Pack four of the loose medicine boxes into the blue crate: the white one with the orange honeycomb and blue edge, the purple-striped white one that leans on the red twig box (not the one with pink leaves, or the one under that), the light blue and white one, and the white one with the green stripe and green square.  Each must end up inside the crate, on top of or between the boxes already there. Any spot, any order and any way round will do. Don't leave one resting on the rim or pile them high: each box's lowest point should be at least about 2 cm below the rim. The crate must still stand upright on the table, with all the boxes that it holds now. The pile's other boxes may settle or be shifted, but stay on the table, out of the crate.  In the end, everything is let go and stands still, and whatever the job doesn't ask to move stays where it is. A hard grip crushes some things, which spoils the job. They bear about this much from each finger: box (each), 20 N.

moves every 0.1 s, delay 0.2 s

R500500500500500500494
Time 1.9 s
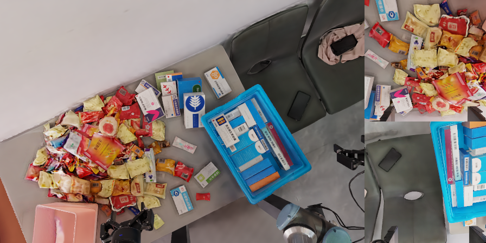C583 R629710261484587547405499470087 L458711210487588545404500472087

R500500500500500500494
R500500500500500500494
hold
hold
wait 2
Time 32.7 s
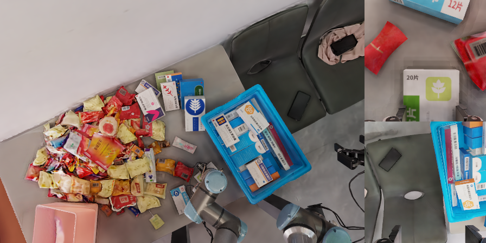C583 R629710261484587547404499470080 L529812225500600500433500575060

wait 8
L500500500501500500510
L500500500501500500510
L500500500501500500510
L501500500500500500510
hold
hold
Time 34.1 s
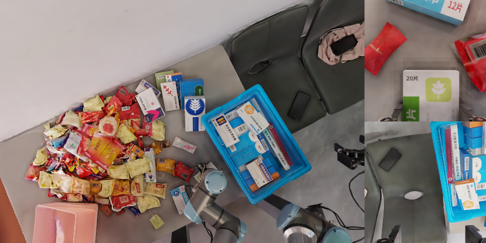C583 R629710261484587547404499470080 L528812225500600500433500575070

hold
hold
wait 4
L499500500500500500489
L499500500500500500489
L499500500500500500489
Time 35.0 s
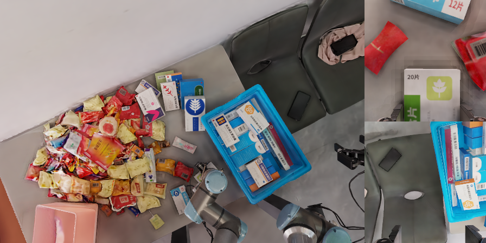C583 R629710261484587547404499470080 L529812225500600500433500575070

hold
hold
hold
hold
hold
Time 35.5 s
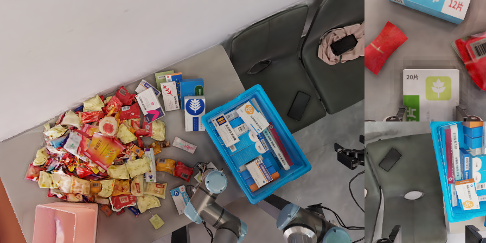C583 R629710261484587547404499470080 L529812225500600500434500575060

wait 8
L500493500
L500486500
L500468500500501500500
L501451501
L501428501501502500500
L501410501501503500500
L501403500501504500500
L501401500500504500500
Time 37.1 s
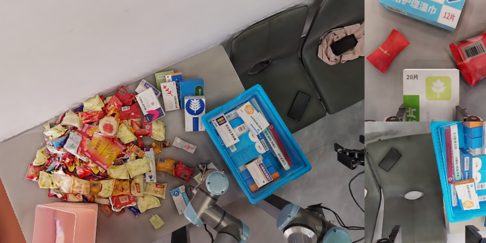C583 R629710261484587547404499470080 L528801225499600500434500575060

L501417499
L501434499
L501456499
L501473499
L501485500
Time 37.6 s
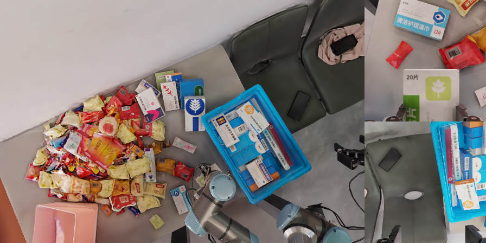C583 R629710261484587547404499470080 L528776225499600500436500577060

L501492500
L502496500
L502498500
L501499501
L501499500
